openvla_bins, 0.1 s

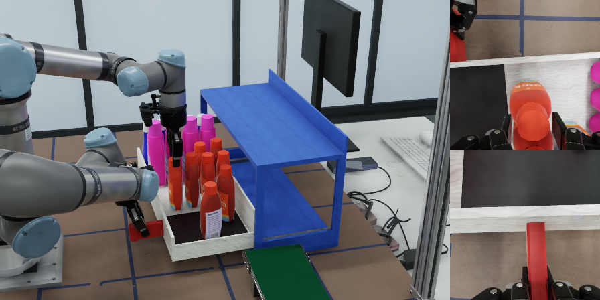R -224 224 1707, 30 82 48, 27 41 -87, 18. L -145 28 1787, 0 90 43, -23 -42 88, 47. Camera 1005, 0 -90 -43

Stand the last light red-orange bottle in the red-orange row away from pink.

128 128 128 128 128 128 0 131 123 120 128 138 132 136
